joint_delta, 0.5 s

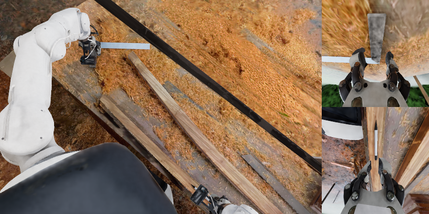R joints 20 -31 -54 -114 -46 -31 30, 275 -247 88, -6 20 -98, 98 20 -2, 20. L joints 19 -32 48 -34 112 -1 45, 289 669 22, 1 0 -100, -78 63 -1, 56. Camera 201 -5 1071, 16 20 -97, 78 -62 0

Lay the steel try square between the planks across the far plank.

R500500500500500500500501 L525485494525490511503458
